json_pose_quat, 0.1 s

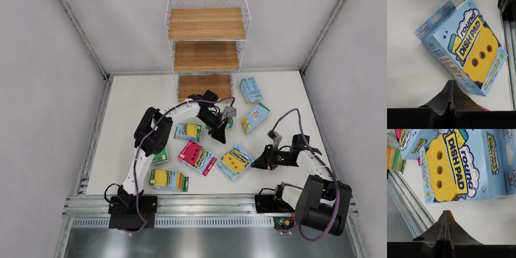R 154 -206 76, 32 81 -49, 34 -58 -74, 0. L 265 -92 75, -44 -75 -49, -82 11 56, 0. Camera -158 15 939, 49 3 -87, 0 -100 -4
{"right": {"position": [0.154, -0.206, 0.076], "rotation": [0.450, -0.860, -0.076, -0.228], "gripper": 0.000}, "left": {"position": [0.265, -0.092, 0.075], "rotation": [0.497, 0.662, -0.555, 0.085], "gripper": 0.000}}

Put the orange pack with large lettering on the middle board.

{"right": {"position": [0.145, -0.201, 0.080], "rotation": [0.478, -0.847, -0.078, -0.222]}, "left": {"position": [0.254, -0.101, 0.084], "rotation": [0.523, 0.634, -0.566, 0.065]}}
